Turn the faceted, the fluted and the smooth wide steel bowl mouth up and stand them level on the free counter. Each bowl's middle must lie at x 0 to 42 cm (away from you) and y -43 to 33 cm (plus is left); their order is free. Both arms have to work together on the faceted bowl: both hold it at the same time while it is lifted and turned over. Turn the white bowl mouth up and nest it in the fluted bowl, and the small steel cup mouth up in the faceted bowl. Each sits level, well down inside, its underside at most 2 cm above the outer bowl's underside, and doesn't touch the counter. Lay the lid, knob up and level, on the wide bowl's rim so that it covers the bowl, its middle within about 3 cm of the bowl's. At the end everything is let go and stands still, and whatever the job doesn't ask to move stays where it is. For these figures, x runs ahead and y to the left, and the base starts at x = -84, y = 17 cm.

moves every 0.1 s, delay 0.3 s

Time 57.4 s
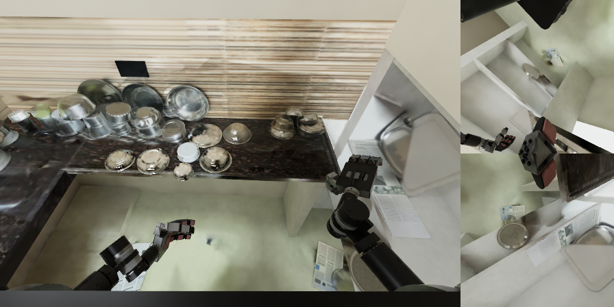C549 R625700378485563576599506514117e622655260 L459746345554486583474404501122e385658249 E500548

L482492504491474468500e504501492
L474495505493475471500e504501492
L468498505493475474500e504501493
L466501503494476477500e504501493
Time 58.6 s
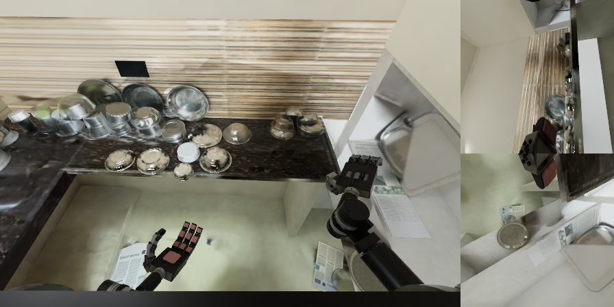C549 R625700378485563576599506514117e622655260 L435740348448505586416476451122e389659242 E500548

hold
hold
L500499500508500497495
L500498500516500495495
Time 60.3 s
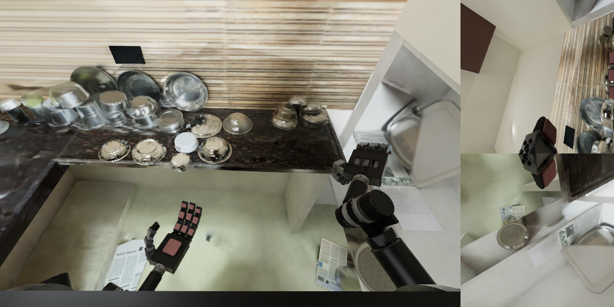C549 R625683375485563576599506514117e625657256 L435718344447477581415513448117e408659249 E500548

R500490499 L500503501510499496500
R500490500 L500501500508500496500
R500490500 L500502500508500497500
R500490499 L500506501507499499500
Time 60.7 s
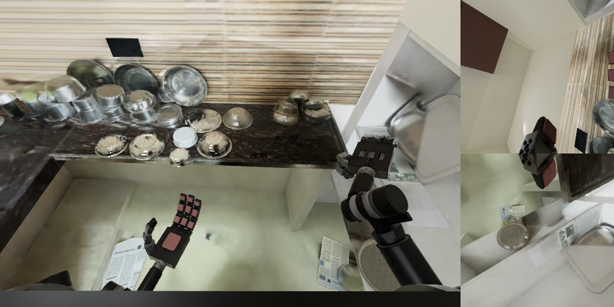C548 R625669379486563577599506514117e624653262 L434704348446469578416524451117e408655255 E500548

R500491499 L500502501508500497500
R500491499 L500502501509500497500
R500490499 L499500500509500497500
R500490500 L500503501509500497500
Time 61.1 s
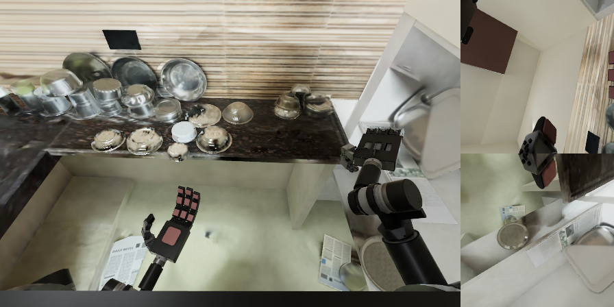C548 R621657378486563577599506513117e619650264 L431692350445462574417533455117e404652258 E500548

R500491500 L500501501508500497500
R500491499 L500502501510499496500
R500490499 L500500500509500496500
R500490500 L501504501510500497500
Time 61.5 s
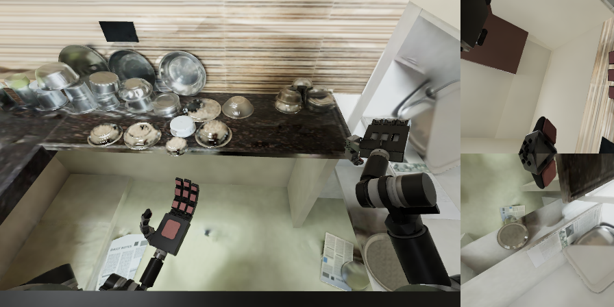C549 R624651375486563577599506513117e622653264 L433686345443456569419542459117e408656256 E500548

R500491500 L500501500509500497500
R500491499 L500502500508500497500
R500490499 L500505502507499498500
R500490499 L500501501508500497500
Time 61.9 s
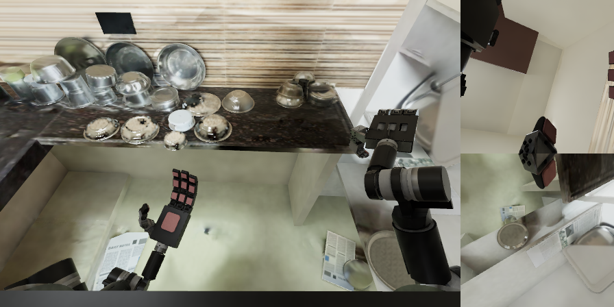C548 R622639377487563577599506513117e618648271 L431673348441450564421550466117e406652262 E500548

R500491499 L500501501508500497500
R500491499 L500503501505500498500e505511508
R499491500 L500503500e504503504
R500490499
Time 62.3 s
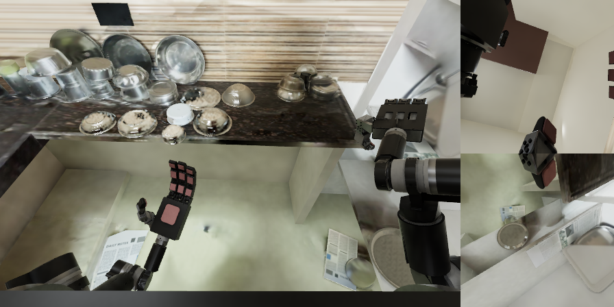C548 R628629380486563577599506513117e623645280 L437663351438446557423557472117e414650268 E500548

R500491499
R500493500
R500495500
R500498500
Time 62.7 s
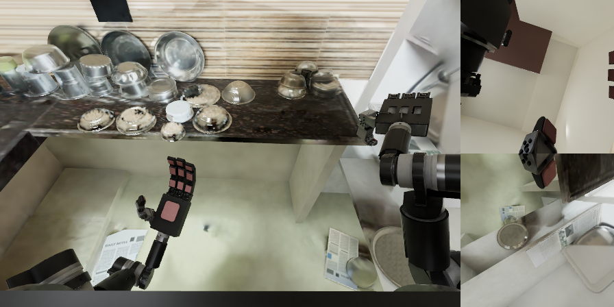C549 R622623381486563577599506513117e616642283 L431658352438445556424559473117e408648271 E500548

hold
hold
hold
hold
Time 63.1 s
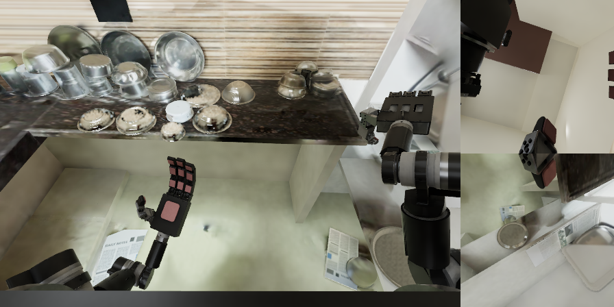C549 R622621381486563577599505513117e616642284 L431658352438445556424559473117e408648270 E500548

hold
L500501500e497502499
L500502500500502500500e489505495
L500502499499505499500e478509491
L501501497499507500500e465512486
L501500493499509500500e458513482
L502498488499510500500e463509482
L503496486500509501500e467507482
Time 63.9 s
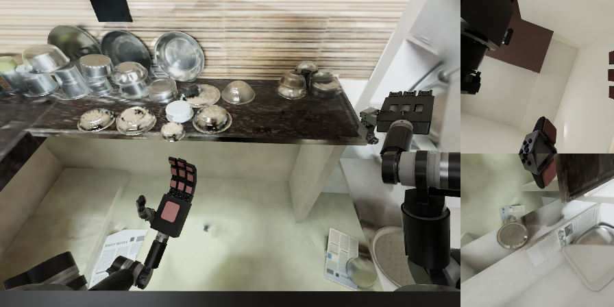C549 R622621381486563577599505513117e616642284 L431658352440446559423560477118e403650268 E500548

L501496486500507501500e473505485
L502498491499505501500e483503489
L501500496e493501495
hold
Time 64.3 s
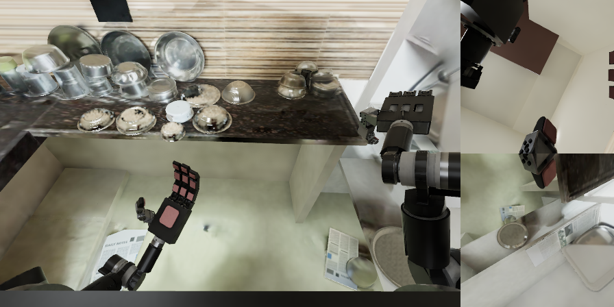C549 R622621381486563577599505513117e616642284 L432657348449445566420559487118e388653262 E500548

hold
hold
hold
hold
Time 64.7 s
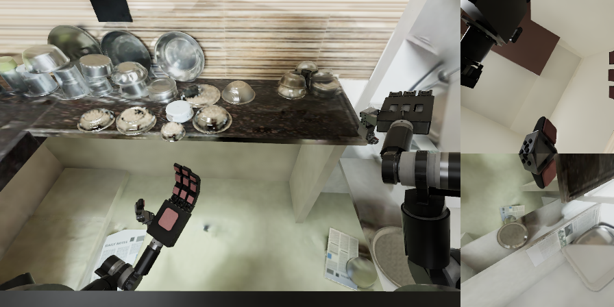C549 R622621381486563577599505513117e616642284 L433657346451445568419558488118e384654259 E500548

L501502498499499499500e502501497
L506505494496497499500e503503488
L511509489493494500500e504504475
L514512485489492500500e505505463
L516512482486491500500e505504453
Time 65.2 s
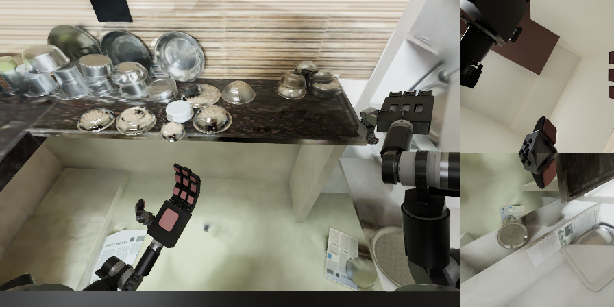C549 R622621381486563577599505513117e616642284 L433657345450447568420558486118e385654257 E500548

L514511479484491501500e505501445
L511509479482491503500e505497439
L506506479481491504500e505493436
L501503479482493505500e506488437
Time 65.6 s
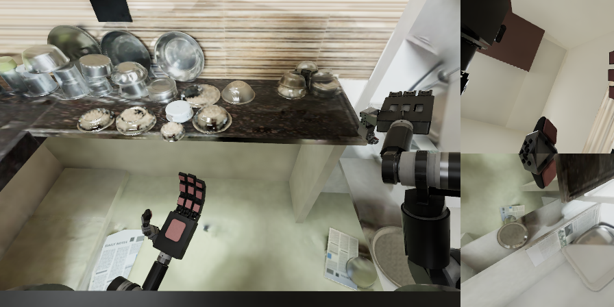C549 R622621381486563577599505513117e616642284 L440662339442458570422553467118e387655241 E500548

L497501479483495506500e506483439
L492499480484496507500e505480443
L489497482485497507500e505478449
L488495484488498507500e504478456
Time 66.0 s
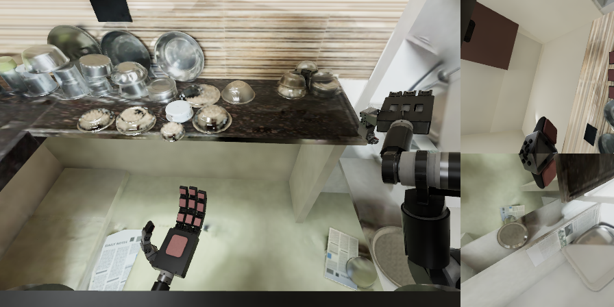C549 R622621381486563577599505513117e616642284 L442663331437472572423534446118e389652215 E500548

L488495486491499506500e503480465
L491496489493500504500e502484474
L494498493496500502500e501490485
L498499497e500496494
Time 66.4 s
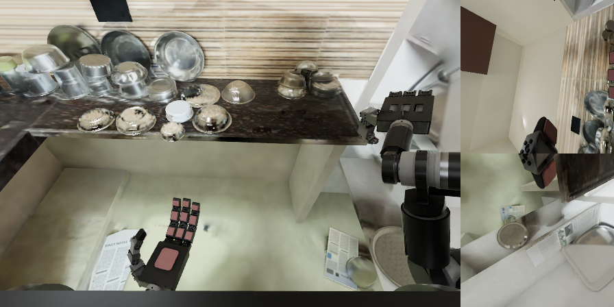C549 R622621381486563577599505513117e616642284 L438662324437478575422513439118e390643195 E500548

hold
hold
hold
hold
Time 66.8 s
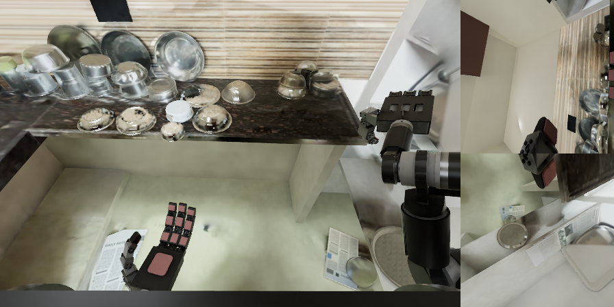C549 R622621381486563577599505513117e616642284 L436661322438480576422508438118e391640189 E500548

R494501502500498500500e499500501
R478506508498494501500e495499503
R456511516496488502500e489497507
R433515521495483503500e484495509
R414519521494478504500e480494511
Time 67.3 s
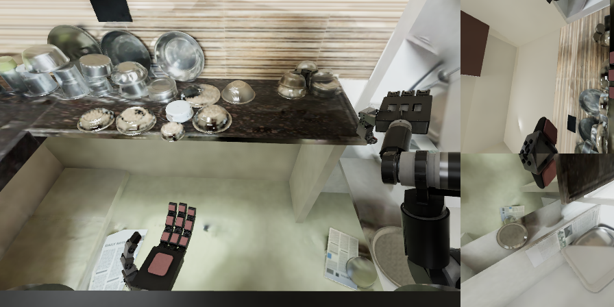C549 R619622382484563576599506516117e615641285 L436661322438480576422508438118e391640189 E500548

R398520517493474505500e477492512
R387519508492472507500e475490514
R379518498492471507500e473488514
R376516487492471507500e471487514
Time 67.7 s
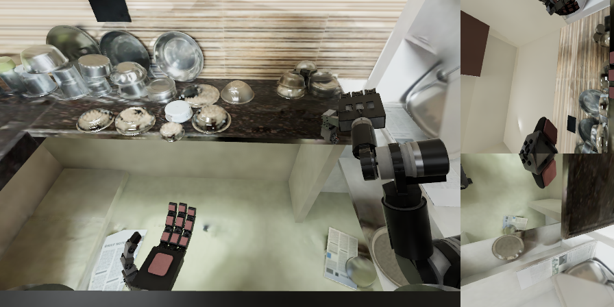C549 R587629390460568562590513542117e608639289 L436661322438480576422508438118e391640189 E500548

R377513475491471508500e471486513
R384509466491472509500e472486511
R395506459491474508500e473486509
R407503455492477507500e475486508
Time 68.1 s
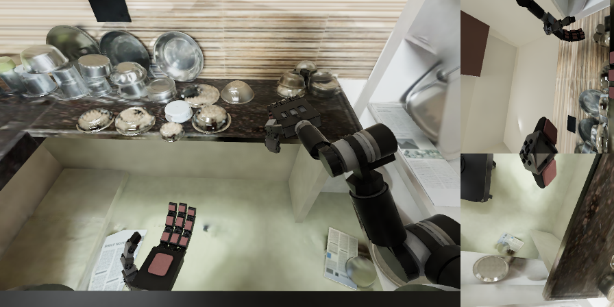C549 R535637388432567530561530573117e597634295 L436661322438480576422508438118e391640189 E500548

R421501456492481507500e478487507
R436500459493484506500e481488505
R450499465494487505500e485490504
R466499474495491503500e488493502
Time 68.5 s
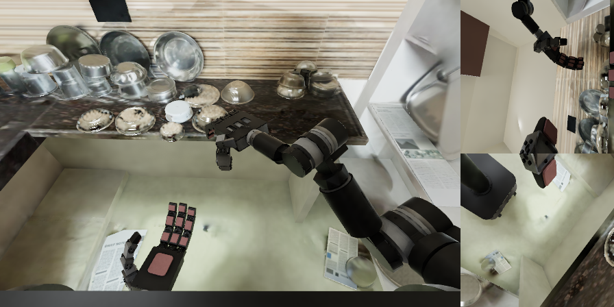C549 R492639371420559493526546585117e586628299 L436661322438480576422508438118e391640189 E500548

R481499485498495502500e493496501
R493499495e498499500
hold
hold
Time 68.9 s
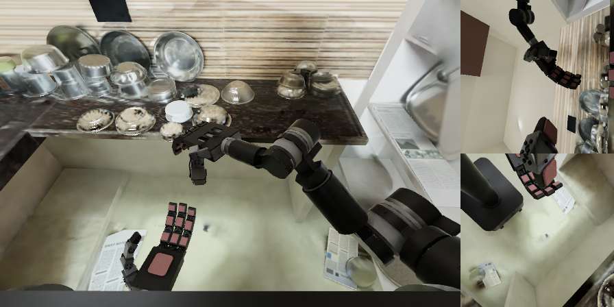C549 R473639358419553475509554584117e580624300 L436661322438480576422508438118e391640189 E500548

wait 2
B505498501
B509497501
B514495501
B518494500
B520493500
B521493501
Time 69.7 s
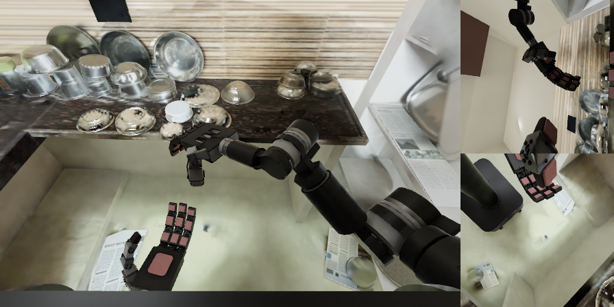C549 R472638357419552474508554584117e580624301 L436661322438480576422508438118e391640190 E500548

B521493500
B521492500
B521492500
B521492500
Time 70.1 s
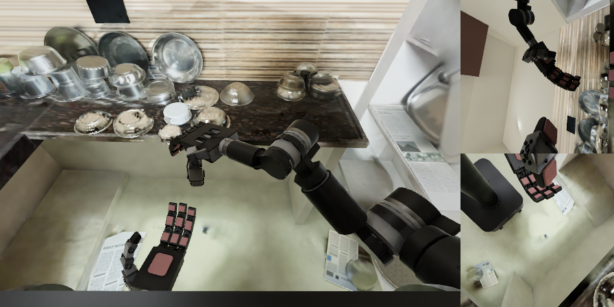C548 R476639354419552474507554584117e584625298 L440662318437480575422508438118e396641186 E500548

B521492501
B521492500
B521492500
B521493501
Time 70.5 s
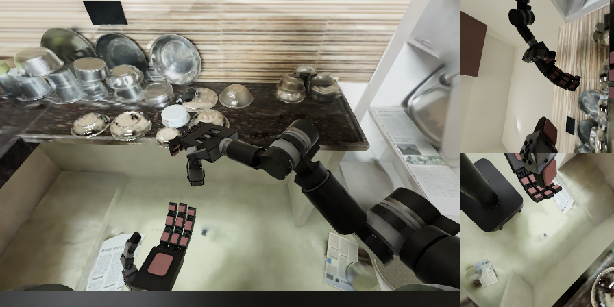C548 R475639353419552473507554584117e584625298 L440662317437480575423508437118e397641185 E500548

B521493500
B521493500
B521492500
B521492500
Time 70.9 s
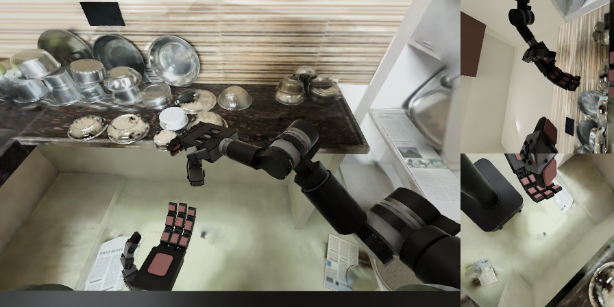C548 R473639353419552474507554584117e581625297 L437661317437480575422508438118e393640185 E500548

B521492500
B521492500
B521492501
B521492500
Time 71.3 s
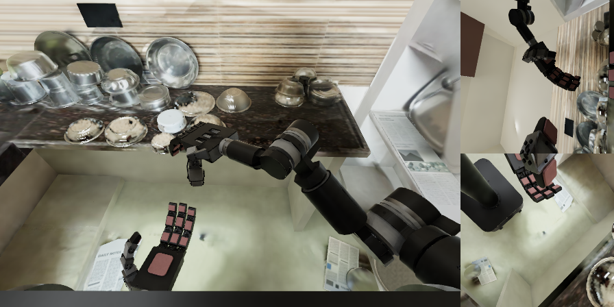C548 R475639355419552473507554584117e583625299 L439661319437480575422508437118e395640187 E500548

B521492500
B521493500
B521493500
B521493501
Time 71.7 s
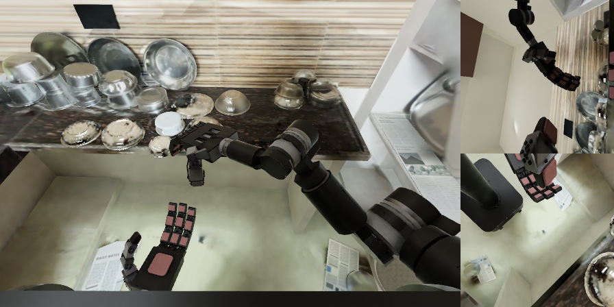C548 R474638354419552474507554584117e582624297 L439661318437480575422508438118e395640185 E500548

B521492500
B521492500
B521492500
B521492500
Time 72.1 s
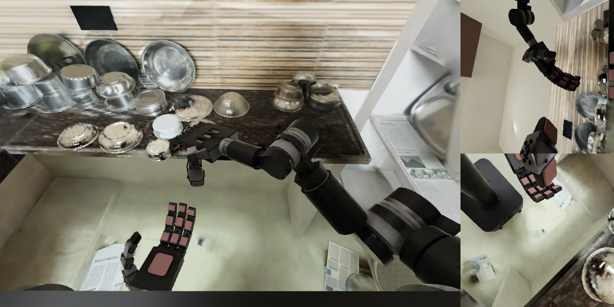C549 R468639355419552474507554584117e576625299 L433662319437480575422508438118e388641186 E500548

B521492500
B521492500
B521493500
B521493500
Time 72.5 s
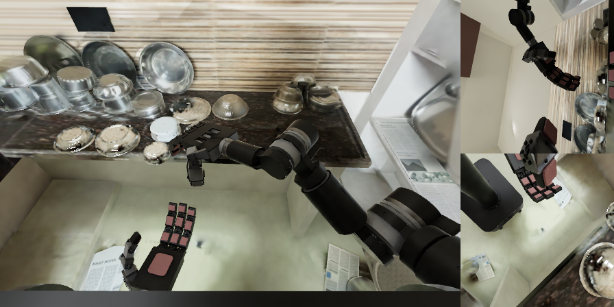C549 R475641354419552474507554584117e582627297 L439664318438480576422508438118e395643185 E500548

B521493500
B521492500
B521492500
B521492500
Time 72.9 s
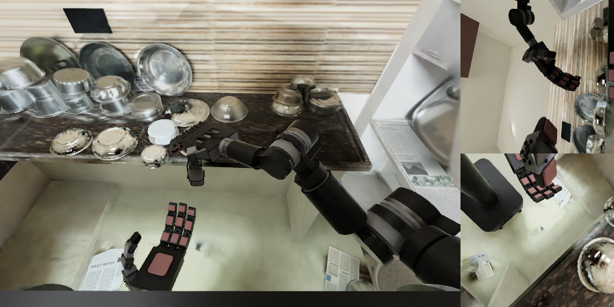C549 R472645353419552474507554584117e580631296 L437668317438480576422508438118e393646185 E500548

B521492500
B521492500
B521492500
B521492500
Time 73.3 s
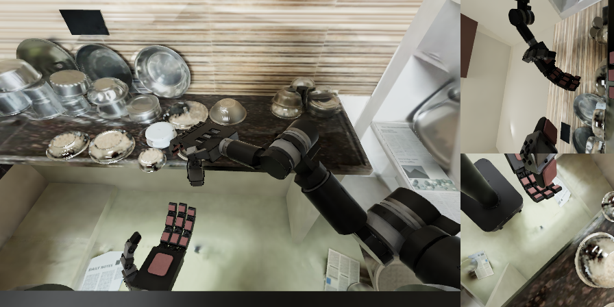C549 R478639352419552474507554584117e586625296 L442661316437480575422508437118e398640184 E500548

B521493501
B521493500
B521493500
B521492500
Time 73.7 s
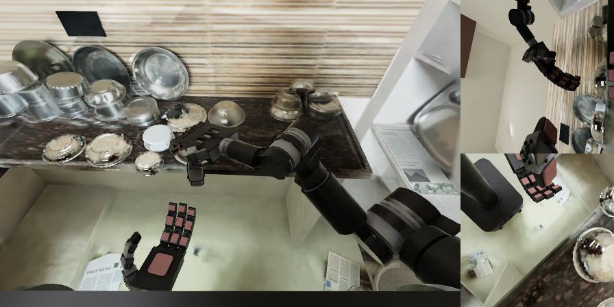C547 R475640356419552474507554584117e583626300 L440663320437480576422508438118e395641188 E500548

B521492500
B521492500
B521492500
B521492500
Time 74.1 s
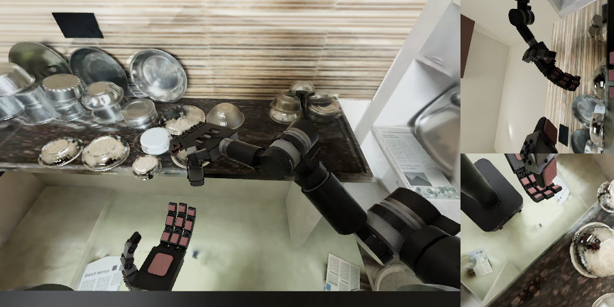C548 R475639353419552473507554584117e583625297 L440661317437480575423508437118e396640184 E500548

B521492500
B521493500
B521493500
B521493500
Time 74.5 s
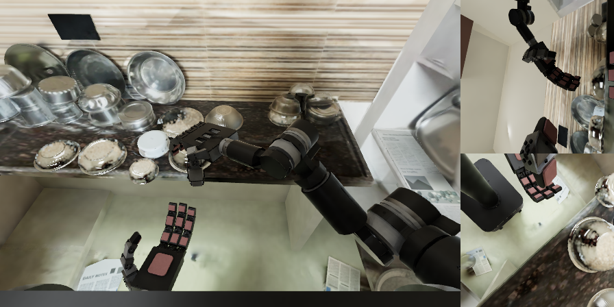C550 R476643352419552474507554584117e584629296 L440666317438480576422508438118e396645184 E500548

B521492500
B516494501
B512495500
B507497500
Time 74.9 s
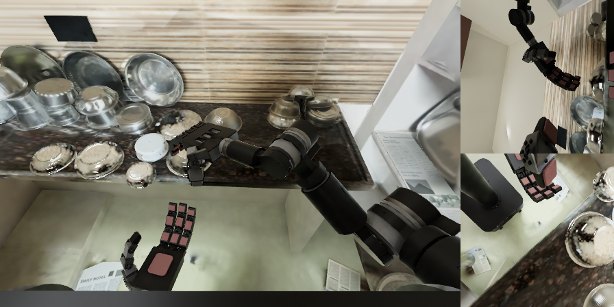C549 R479643352419552474508554584117e586629295 L443666316438480576422508438118e398644184 E500548

hold
hold
hold
hold
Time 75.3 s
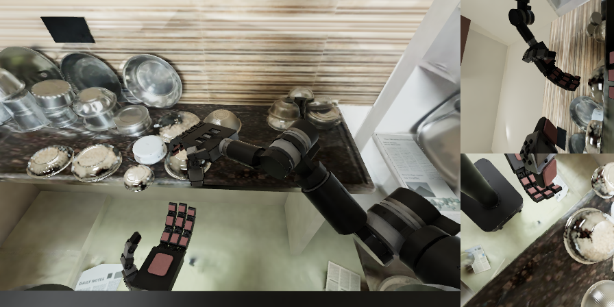C548 R474636352419552474507554584117e582622295 L439659316438480576422508438118e394638184 E500548

R498503501 L500500506
R496506503 L500500512
R495507504 L500500515
R495506504499499500500 L500500515
R496504503 L500500509
R498506502e493504492 L500500509
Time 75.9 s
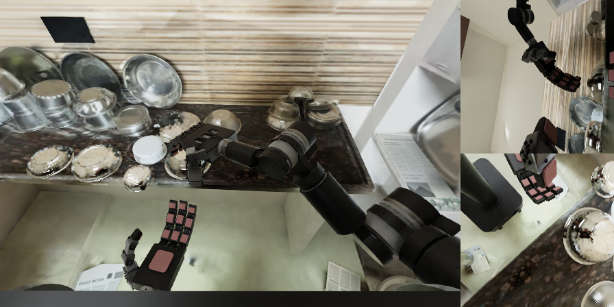C548 R473638353419552474507554584117e581622295 L439659319438480576422508438118e395639185 E500548

R498510501e493507490 L500500513
R497511500 L500500514
R499511500 L500500512
R500512500 L501500510
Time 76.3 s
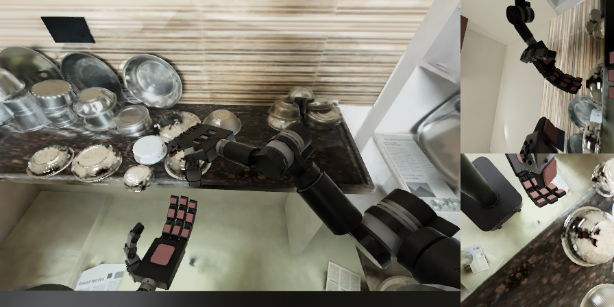C548 R471640354419552473507554584117e580623294 L439659324438480576422508438118e396641189 E500548

R501510500 L500500506
R501507500
R500505500
R500505500
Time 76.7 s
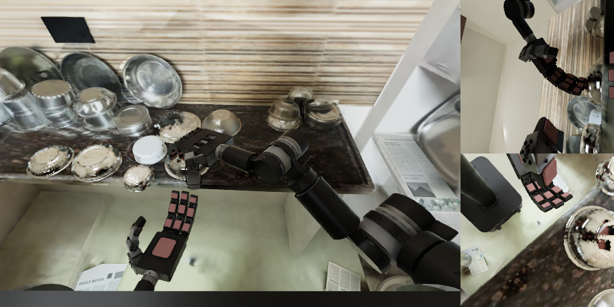C548 R471645354419552473506554584117e580624292 L439659329438480576422508438118e397642192 E500548

R501505500
R501504500
R502502494
R504502488
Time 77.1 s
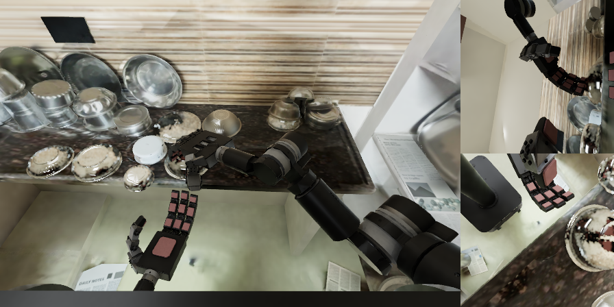C548 R471647354419552473506554584117e580625291 L439659329438480576422508438118e397642192 E500548

R505502488 L501500501
R505501488
R504501487 L500500501
R503501489
